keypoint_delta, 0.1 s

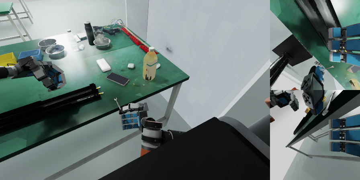R -81 628 394, -100 0 -5, 0 -100 0, 31, tips -99 -65 136, -97 -108 134, -71 -123 130, -46 -141 127. L -374 439 427, 42 75 -51, -17 62 77, 32, tips -100 66 135, -97 112 133, -69 124 130, -41 137 124. Base. Head -26 47. Camera 616, 0 73 68, 100 0 0

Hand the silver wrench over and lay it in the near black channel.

R496500509499504501499495501t500499499i500500500m500500500r500500500 L500500500500503503501498496t500500500m500500500r500500500 B500500500 E500500
